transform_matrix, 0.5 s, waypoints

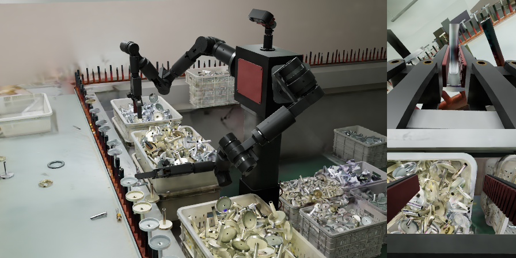R 435 -446 224, -2 -1 -100, -1 -100 1, 86. L 568 124 156, 100 -1 0, -1 -84 -54, 12. Camera 904 1671 935, -33 -88 -34, -94 35 0
right matrix: 1.000 -0.011 -0.022 0.435 -0.012 -1.000 -0.012 -0.446 -0.021 0.013 -1.000 0.224; gripper: 0.086
left matrix: -0.011 -0.009 1.000 0.568 -0.537 -0.843 -0.013 0.124 0.843 -0.537 0.004 0.156; gripper: 0.012

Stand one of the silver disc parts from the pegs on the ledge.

right matrix: 1.000 -0.012 -0.021 0.435 -0.012 -1.000 -0.013 -0.446 -0.021 0.013 -1.000 0.224
left matrix: -0.018 -0.052 0.999 0.547 -0.220 -0.974 -0.054 0.132 0.975 -0.221 0.007 0.086; gripper: 0.008
